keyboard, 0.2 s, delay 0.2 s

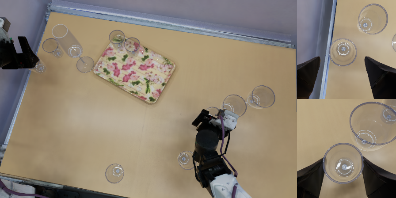R 238 692 111, 44 34 83, 89 -2 -46, 63. L -455 638 315, 0 73 68, 100 0 0, 82. Camera 757, 0 97 24, 100 0 0

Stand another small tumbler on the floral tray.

R> a24 r28 w21 i1 q5 x17
